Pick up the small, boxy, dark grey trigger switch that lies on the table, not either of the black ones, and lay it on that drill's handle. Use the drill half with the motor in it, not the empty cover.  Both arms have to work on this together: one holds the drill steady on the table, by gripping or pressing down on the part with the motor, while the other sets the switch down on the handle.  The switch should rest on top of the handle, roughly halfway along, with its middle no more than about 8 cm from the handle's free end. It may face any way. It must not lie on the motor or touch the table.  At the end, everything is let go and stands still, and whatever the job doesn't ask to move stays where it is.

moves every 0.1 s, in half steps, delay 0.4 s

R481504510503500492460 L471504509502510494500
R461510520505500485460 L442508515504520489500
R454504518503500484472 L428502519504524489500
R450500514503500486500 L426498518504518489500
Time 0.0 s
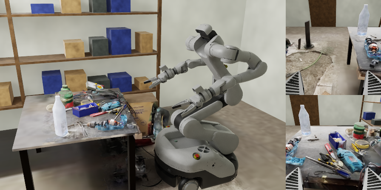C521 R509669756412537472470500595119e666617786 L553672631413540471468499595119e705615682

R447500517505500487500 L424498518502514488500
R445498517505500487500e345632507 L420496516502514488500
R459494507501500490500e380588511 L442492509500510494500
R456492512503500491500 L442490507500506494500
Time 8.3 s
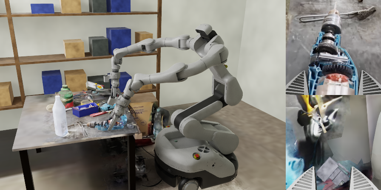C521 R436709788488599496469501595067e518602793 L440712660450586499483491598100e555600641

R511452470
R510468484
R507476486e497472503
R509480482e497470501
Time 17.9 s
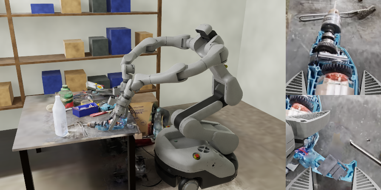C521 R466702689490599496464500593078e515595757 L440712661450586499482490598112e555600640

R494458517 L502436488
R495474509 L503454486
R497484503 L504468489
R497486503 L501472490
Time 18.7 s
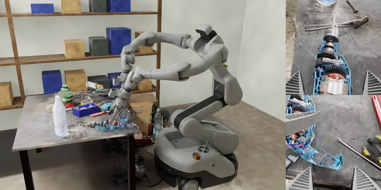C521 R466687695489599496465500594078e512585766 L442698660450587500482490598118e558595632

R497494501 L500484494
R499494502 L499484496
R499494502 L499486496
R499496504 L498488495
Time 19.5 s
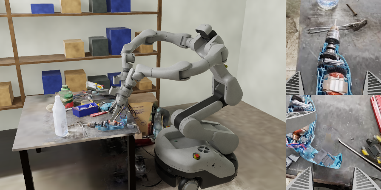C521 R466685695489599495465501594078e512581767 L444693659450587500482490598118e559594629

L497494497
L497494497
L498496499
hold
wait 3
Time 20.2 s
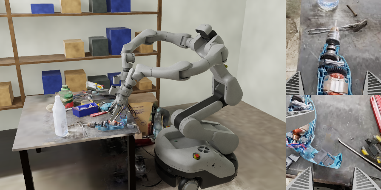C521 R466685696489599495465501594078e512581767 L443693659450587499482490598118e560594628

hold
hold
hold
hold
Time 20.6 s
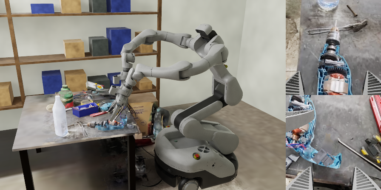C521 R466685696489599495465501594078e512581767 L443693659450586499482490598118e560594628

hold
hold
hold
hold
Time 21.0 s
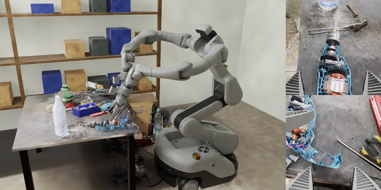C521 R466685696489599495465501594078e512581767 L443692658450586499482490598118e560594628

hold
hold
hold
hold
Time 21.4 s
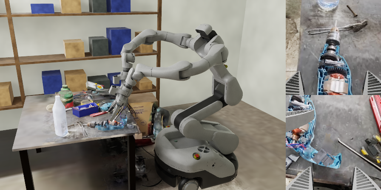C521 R466685696489599495465501594078e512581767 L443692658450586499482490598118e560594628

done
